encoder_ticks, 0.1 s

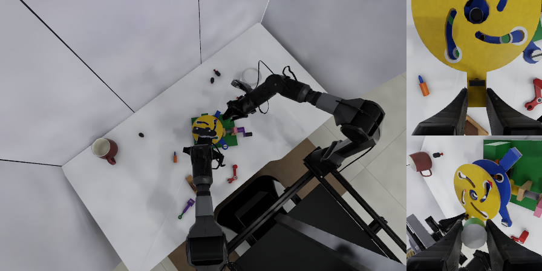R joints 15 102 -72 51 54 14, 362 -82 205, 16 70 -70, -41 -60 -69, 27. L joints -36 108 -80 -1 58 15, 325 71 131, 9 -11 -99, -76 -65 0, 22. Camera 240 140 1022, 15 -12 -98, -63 -78 0
2218,3206,1225,2631,2664,2207,27,1638,3280,1133,2041,2703,2214,22

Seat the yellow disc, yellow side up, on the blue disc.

2218,3206,1225,2631,2664,2207,16,1640,3282,1145,2041,2688,2216,11
